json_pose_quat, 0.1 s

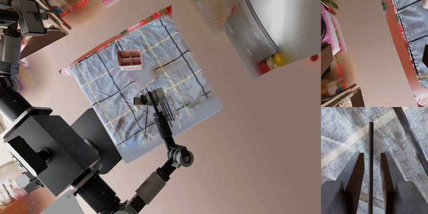R 473 -112 34, 0 -1 -100, 67 -74 1, 13. L 431 459 416, 49 -6 -87, -52 -82 -24, 74. Camera 483 -229 1387, 2 3 -100, 71 -70 0
{"right": {"position": [0.473, -0.112, 0.034], "rotation": [0.003, 0.933, 0.359, 0.000], "gripper": 0.013}, "left": {"position": [0.431, 0.459, 0.416], "rotation": [0.049, -0.921, 0.295, -0.249], "gripper": 0.074}}

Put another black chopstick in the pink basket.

{"right": {"position": [0.463, -0.120, 0.023], "rotation": [0.000, 0.935, 0.354, -0.002]}}
